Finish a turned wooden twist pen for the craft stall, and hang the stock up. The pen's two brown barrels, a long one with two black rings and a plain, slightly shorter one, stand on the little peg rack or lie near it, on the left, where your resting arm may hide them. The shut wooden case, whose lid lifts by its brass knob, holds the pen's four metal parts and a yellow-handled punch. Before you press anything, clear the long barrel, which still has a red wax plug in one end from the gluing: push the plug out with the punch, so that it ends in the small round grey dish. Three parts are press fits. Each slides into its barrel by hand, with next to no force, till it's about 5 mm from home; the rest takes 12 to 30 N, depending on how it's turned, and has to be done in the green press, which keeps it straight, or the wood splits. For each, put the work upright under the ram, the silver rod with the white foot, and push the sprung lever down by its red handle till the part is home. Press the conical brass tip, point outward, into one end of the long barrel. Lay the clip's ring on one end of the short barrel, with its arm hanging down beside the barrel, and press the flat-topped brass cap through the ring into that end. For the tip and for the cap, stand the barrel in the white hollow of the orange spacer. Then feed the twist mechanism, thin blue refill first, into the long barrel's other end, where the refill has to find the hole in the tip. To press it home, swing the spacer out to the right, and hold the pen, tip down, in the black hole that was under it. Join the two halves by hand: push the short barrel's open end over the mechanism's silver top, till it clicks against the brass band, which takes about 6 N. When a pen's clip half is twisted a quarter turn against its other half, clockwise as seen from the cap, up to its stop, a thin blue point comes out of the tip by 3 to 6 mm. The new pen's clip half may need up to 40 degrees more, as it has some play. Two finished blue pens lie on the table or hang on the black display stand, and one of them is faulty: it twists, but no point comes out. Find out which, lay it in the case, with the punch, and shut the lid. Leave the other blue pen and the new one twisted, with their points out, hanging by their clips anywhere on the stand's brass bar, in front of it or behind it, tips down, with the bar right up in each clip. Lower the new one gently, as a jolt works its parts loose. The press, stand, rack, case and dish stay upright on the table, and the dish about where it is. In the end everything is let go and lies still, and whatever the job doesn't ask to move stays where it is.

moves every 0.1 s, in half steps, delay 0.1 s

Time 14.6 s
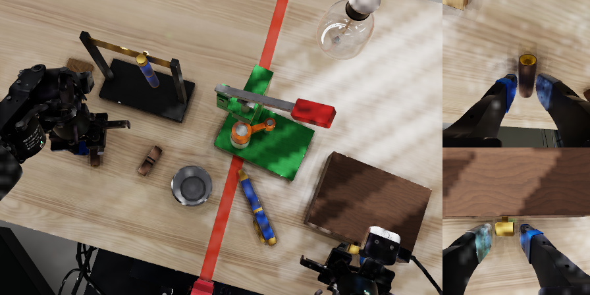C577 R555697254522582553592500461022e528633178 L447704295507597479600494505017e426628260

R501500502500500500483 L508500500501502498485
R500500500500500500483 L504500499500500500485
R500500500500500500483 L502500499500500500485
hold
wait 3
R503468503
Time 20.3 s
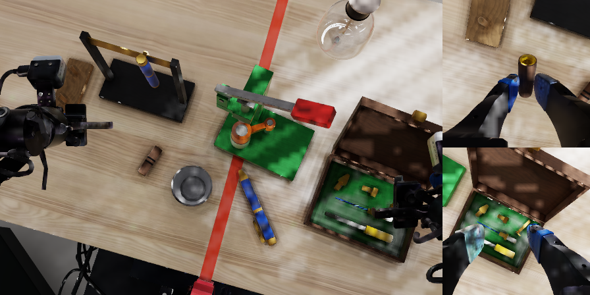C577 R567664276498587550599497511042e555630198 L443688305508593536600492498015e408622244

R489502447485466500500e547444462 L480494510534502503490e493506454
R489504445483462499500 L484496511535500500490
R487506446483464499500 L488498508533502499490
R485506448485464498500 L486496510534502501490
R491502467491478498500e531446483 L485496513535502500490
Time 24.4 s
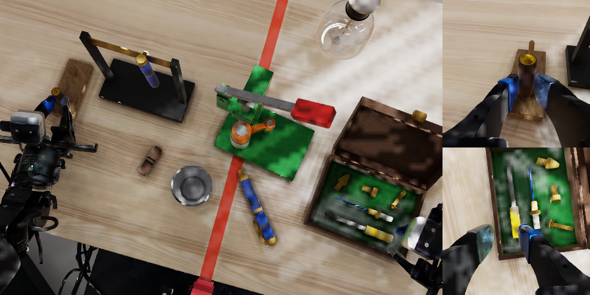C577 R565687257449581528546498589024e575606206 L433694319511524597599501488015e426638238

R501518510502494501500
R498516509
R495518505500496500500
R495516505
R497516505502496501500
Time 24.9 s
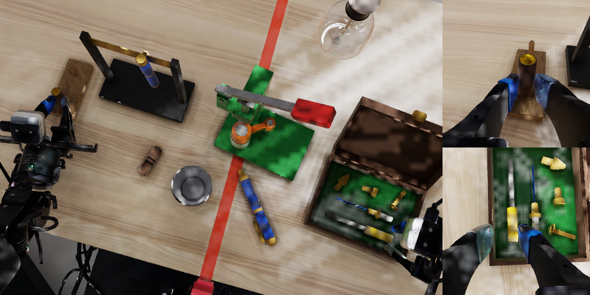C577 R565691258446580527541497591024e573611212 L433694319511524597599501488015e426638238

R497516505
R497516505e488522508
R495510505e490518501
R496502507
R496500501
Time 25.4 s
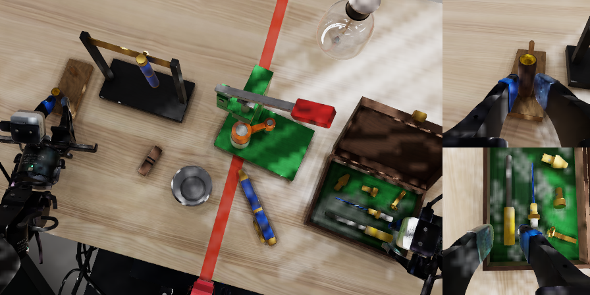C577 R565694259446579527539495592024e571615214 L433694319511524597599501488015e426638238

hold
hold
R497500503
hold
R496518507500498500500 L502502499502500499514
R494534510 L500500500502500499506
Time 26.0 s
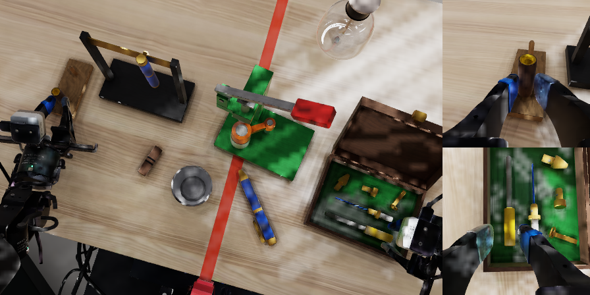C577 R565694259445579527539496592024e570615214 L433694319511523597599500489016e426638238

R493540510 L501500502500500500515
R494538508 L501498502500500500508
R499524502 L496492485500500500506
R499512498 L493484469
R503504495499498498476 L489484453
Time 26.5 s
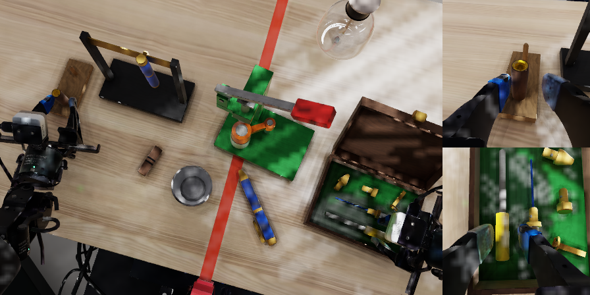C577 R563701261444578528539495592024e565621221 L434693318513522597599499487030e425637236

R503504495499498498476 L488486449
R501502498499498498488 L515490448488502508500
R499502498499498498488 L539492446479504512500
R501502498499498498488 L554488448478506510500
L556492447476508511500
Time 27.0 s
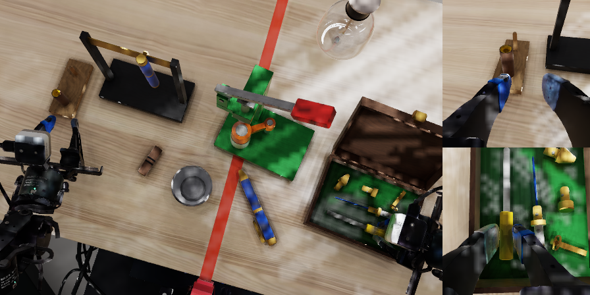C577 R564701261445579527538495592013e565622221 L438690307511532594599503487030e417633226

L560494448474510511500
L552492456478508510500
L548494464474508511500
L547496468468510513500
L545492477466512514500e496498509
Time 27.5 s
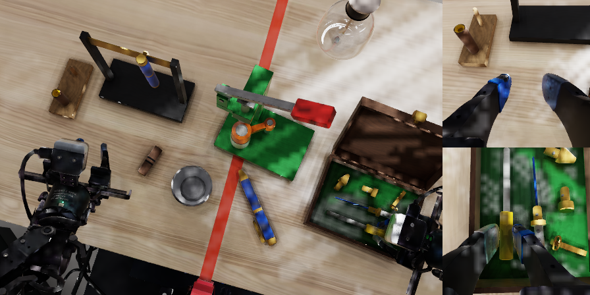C577 R564701261445579527538495592013e565621221 L451690296512555583597510480030e413629223

L540490489468510513500e504504513
L532490495468506511500
L531490500468508511500
L526490505468510511500
L524490512470508512500e524520535
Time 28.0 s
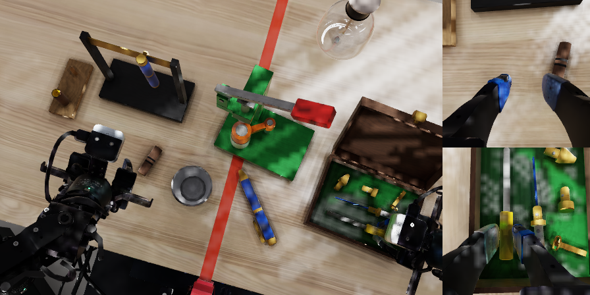C577 R564701261445579527538495592013e565621221 L460690290509583555594512467030e414630230

L523490514470508512500e534526532
L527492509469506507500
L524494512469506509500
L521496515468506511500
L524496512468508511500
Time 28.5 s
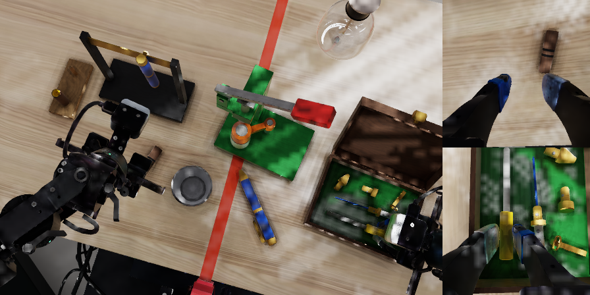C577 R564701261445579527538495592013e565621221 L463690289503595530590510457030e420633240

L525494514468508511500
L524494512466508512500
L524494512466508512500
L524496512468506511500
L524498512468506511500
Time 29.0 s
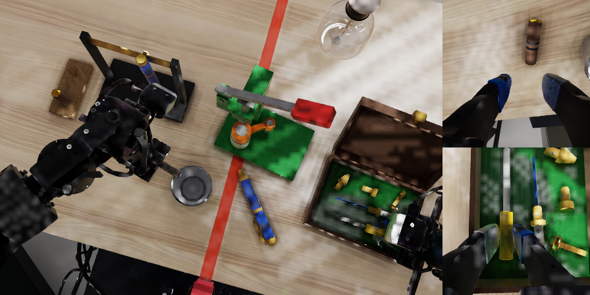C577 R564701261445579527538495592013e565621222 L469691288494600496585503448030e430634254

L507504519482504511500
L500506523496502507500
L500514508e508484521
L502516499496502501500e503484520
L495512505
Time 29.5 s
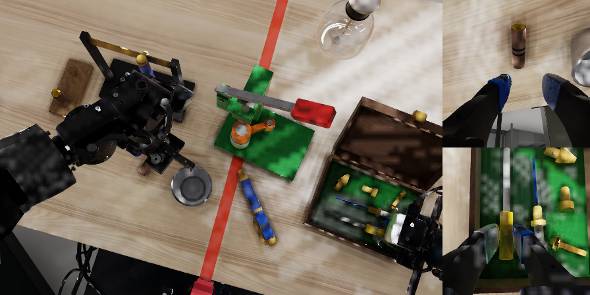C577 R564701261445579527538495592013e565621222 L472694288489598482583499444030e436628265

L494512510499500504500
L496514501
L502508501
L502504501e501492510
Le501490510
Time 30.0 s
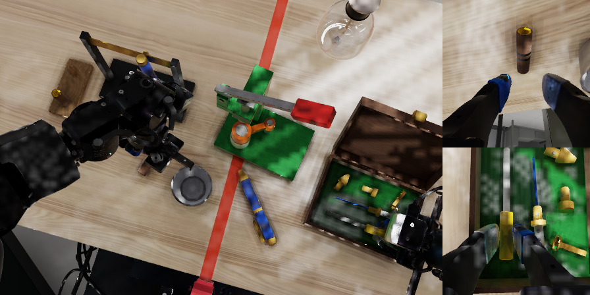C577 R564701261445579527538495592013e565621222 L471696289487597481583500445030e437628267

L497500505
L494500508
L495500504
hold
hold
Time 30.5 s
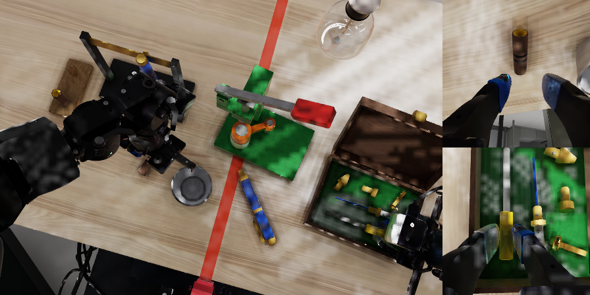C577 R564701261445579527538495592013e565621222 L471696289487597481583500444030e437627268

hold
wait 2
L494512502504498501500
L490522503508498500500
L490520501506498500500
L490520494502498501500
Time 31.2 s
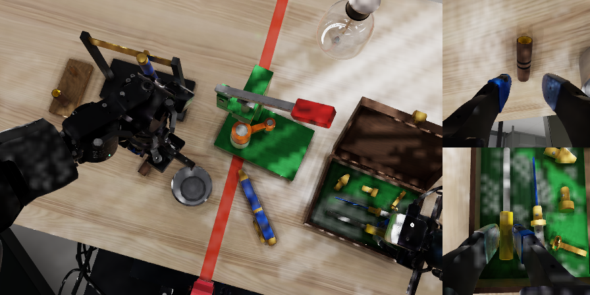C577 R564701261445579527538495592013e565621222 L470698290488598486584502445030e437627267

L496520495
L498520494502500501500
L500514494
L504514491
L504516493
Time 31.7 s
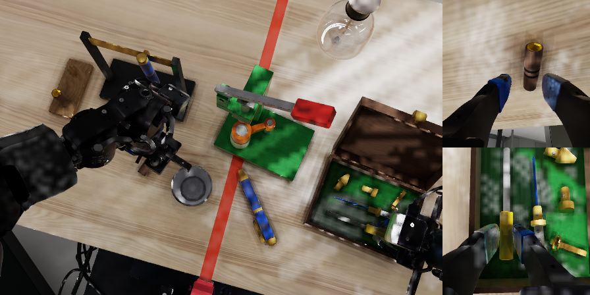C577 R564701261445579527538495592013e565621222 L469701291488599488584504447030e437628266

L506518492
L506514490
L506508490
L504504493
L502504493498502499469
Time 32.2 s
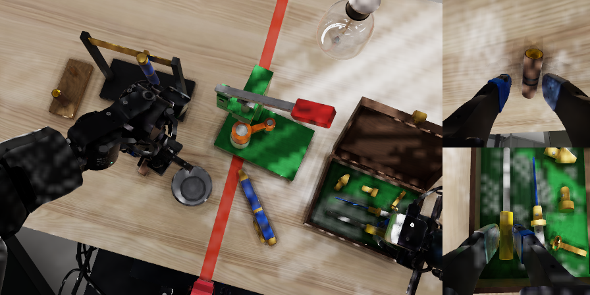C577 R564701261445579527538495592013e565621222 L470703291487598488585505447030e438629266

L502502493498502499469
L502502493498502499482
L501502496498502499484
L501502496498502501485
L501502496498500501485
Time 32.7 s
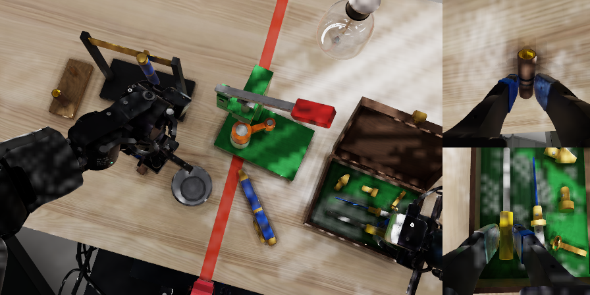C577 R564701261445579527538495592013e565621221 L470703291487599488584504446016e438629266

L501502496
L501502496
L501502496
L501502496
hold
L501502496
L501502496
hold
R499480498 L494480485
R499458498 L487458475
R498438501504500501490 L480442474501502498490
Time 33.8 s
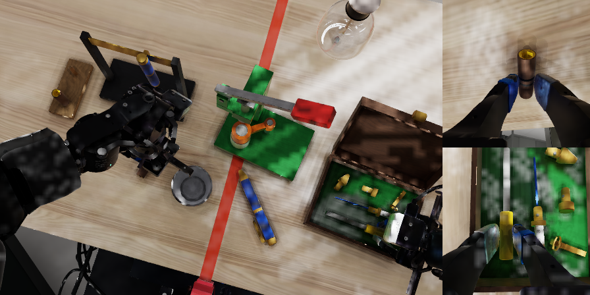C577 R564700260446581524536496593013e566620219 L470701288488598487584503446016e436628265

R496426514511502503490 L480438479503504497490
R478436525522496498490 L498450484506516492490
R464448527530488489490 L514462492511526487490
R452456528532484489490 L525470493512532484490e479480506
R451460526532484489490 L525472493510534485490e481480507
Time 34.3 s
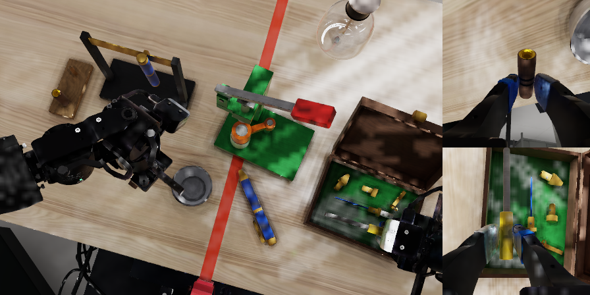C577 R561690261453583530529482594013e573610208 L470690282493599491577500436016e426625264

R453462526534486488490 L526474497510534485490
R453462524532484489490 L530474502512532484490
R455462523530484488490 L529482500512532484490
R455462525532484487490 L529486500510534485490
R453462526532484487490 L529490500508534485490
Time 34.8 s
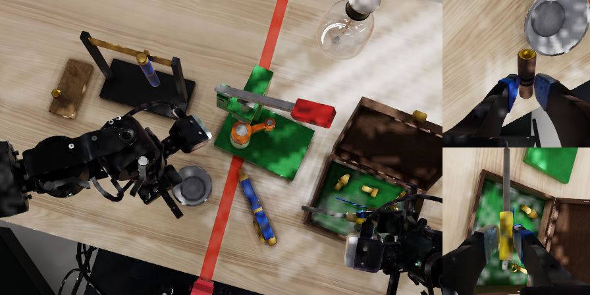C577 R551685265461581544510456589013e574606202 L477686279506600499555496417016e424623264

R452464522530484488490 L532494502508532483490
R452464522530484488490 L532498503510532483490
R453466519529482486490 L532502503510532485490e503514489
R451466518529482486490 L532504502508532485490e506518486
R451466518528482488490 L538506496503532482490
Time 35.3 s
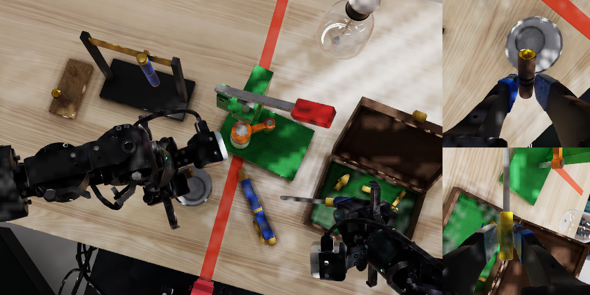C577 R542679270467574559487435574013e574605201 L485686279519598502528497404016e424623264

R449468518528482488490 L536508496503532482490
R452468520528484488490 L534508503508532483490
R447468519528484488490 L534508501508532485490
R449470518528482488490 L534506501506532486490e515516494
R449472517524482491490 L524500506506520490490e512514490
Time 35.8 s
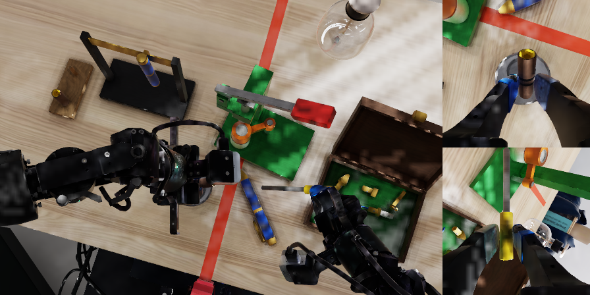C577 R533673274470563571464423553013e574608201 L494688278534594499499499400016e426625263

R456478514521486492490 L511498503501504496490
R461480511517490493490
R474488505508494500490e492514494 L502496506
R480496503e492516494 L502496508
R485500504501500502490 L502496506
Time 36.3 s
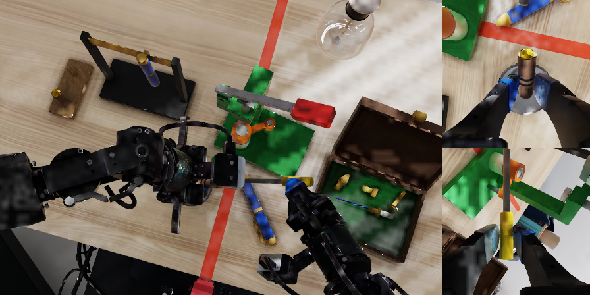C577 R525670277468555577453420537013e572612202 L496689278536593498493500400016e427627262

R483502505 L502498506
R483502505 L501498504
R485504504
R484506502
R488504503499498502490
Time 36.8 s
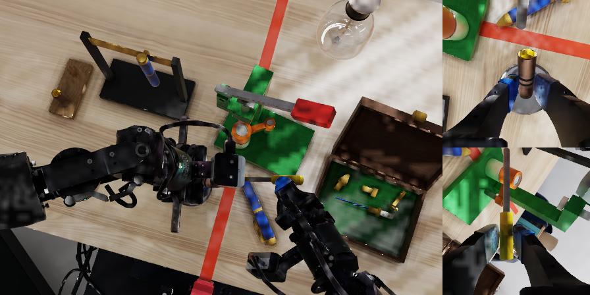C577 R521671277468554578452420536013e570615202 L496689278536593498493500400016e427627262

R494500502
hold
R499496502
R499496502
R499496502
R499496502
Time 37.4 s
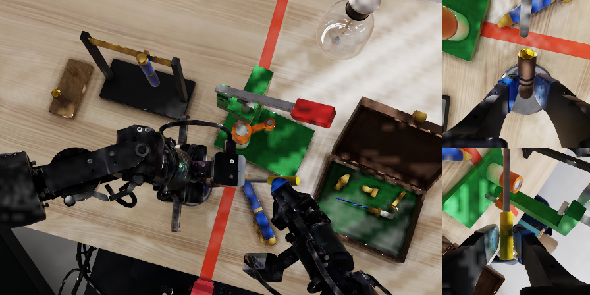C577 R520672277467555577452420536013e570616202 L496689278536593498493500400016e427627262

hold
hold
hold
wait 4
R494500502499496502490
R489502505497492505490
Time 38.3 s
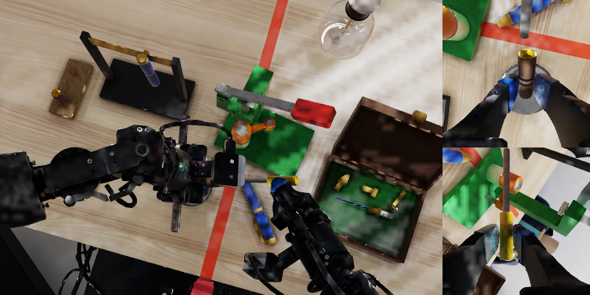C577 R519672277466555576453420537013e570616203 L496689278536593498493500400016e427627262

R490504507495492505490
R494502508497494505490
R497500505
hold
hold
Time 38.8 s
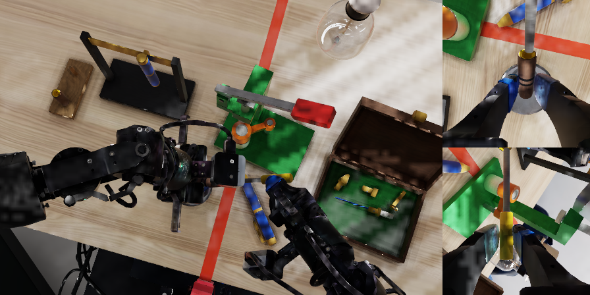C577 R518672278461556573453419536013e570616204 L496689278536593498493500400016e427627262

hold
R499504498501502498490
R497508497
R490512494
R488514493
R488514493
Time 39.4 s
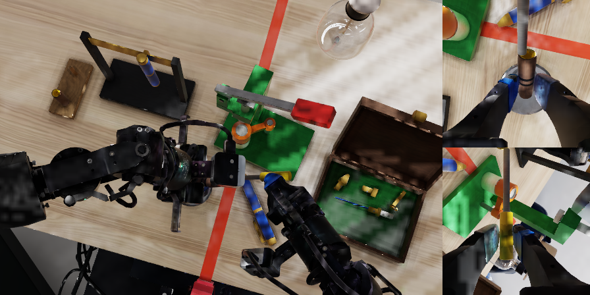C577 R517672279462554575453419535013e569617204 L496689278536593498493500400016e427627262

R488514495
R484516494
R483516492e488518493
R483516490e486518494 L505498496
R480518489 L509496495
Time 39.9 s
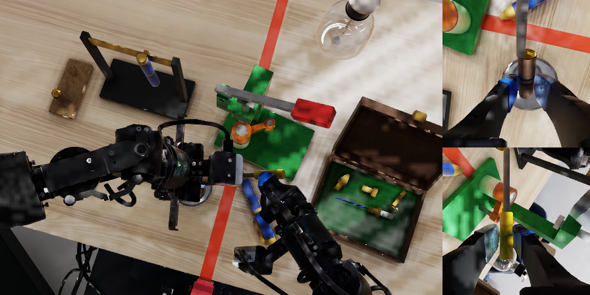C577 R515673280463553576453419534013e567620204 L494690279533594499494501400016e427627262

R480518489494498500490 L511494495
R478518488494498500490 L513494494498502494490
R500500500500500500490 L515494494498502492490
R500500500 L516492491498502492490
L514494492498502494490
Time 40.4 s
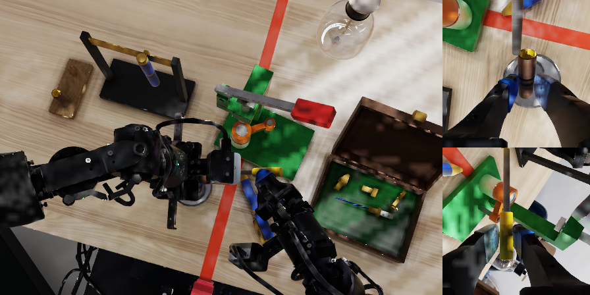C577 R515674281465554577452419534013e566621204 L496688278538592498494500400015e427627262

R495502497 L492504502
R495502495 L489506505
R495504495 L491504505
R497504497 L492504502
R497504497 L494502502
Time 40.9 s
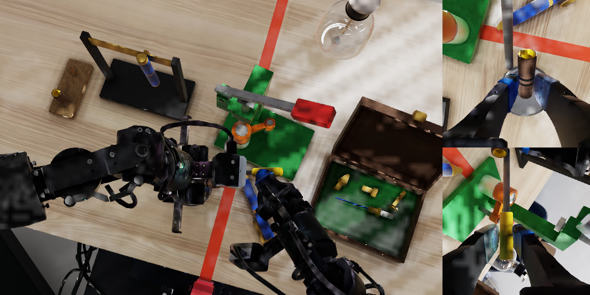C577 R515674281464554577452419534013e566621204 L496688278537593497493500400015e427627262

R499504496 L496502501
R499502496
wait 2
R518488499
R537476498
R531480493
R515494487499498498490
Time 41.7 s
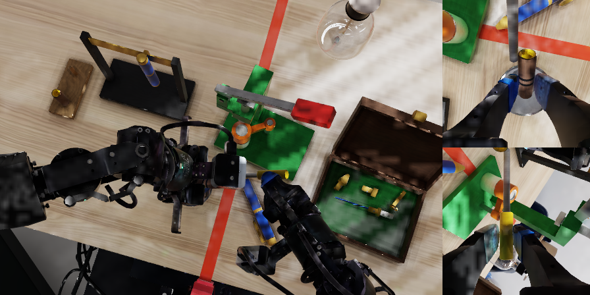C577 R518673279464554576453419535013e568619203 L496688278537593497492500400015e427627262

R500498485
R500502485498496501490
R501502489
R498502494
R495504497
